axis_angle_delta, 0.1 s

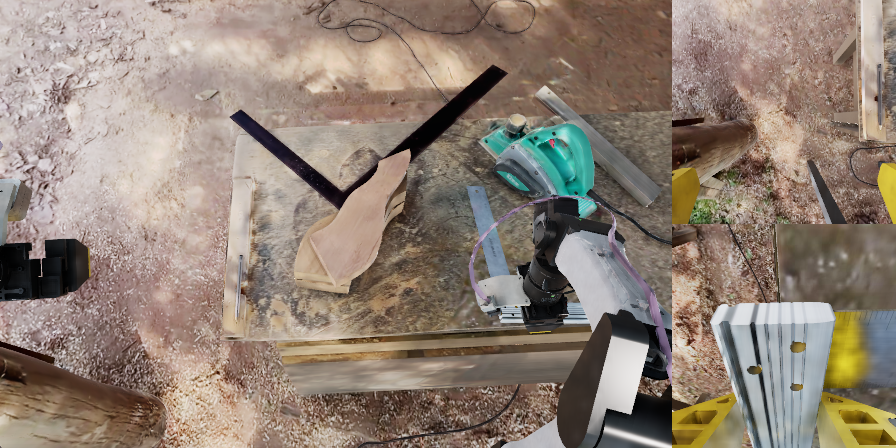R 267 -348 69, -11 -16 -98, 99 -2 -11, 36. L 277 367 318, 46 2 -89, 3 -100 0, 94. Camera 45 5 814, 48 -2 -88, -4 -100 0

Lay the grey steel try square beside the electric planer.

right position: 2.2 -1.9 -2.8; rotation: -0.52 -0.82 0.24 6.9; gripper: 0.0
left position: 0.0 0.0 0.0; rotation: -0.94 0.01 -0.34 0.1; gripper: 9.4
